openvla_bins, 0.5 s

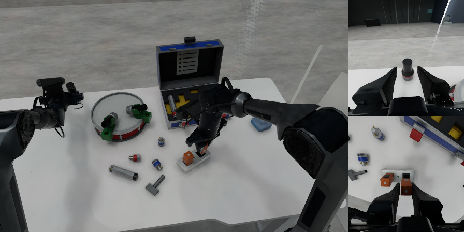R 93 91 768, -5 63 77, 81 -42 40, 24. L -405 -94 903, -17 -49 86, 99 -12 12, 50. Camera 723, 2 -65 -76

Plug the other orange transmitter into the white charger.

128 130 133 128 128 128 0 128 128 128 128 128 128 131
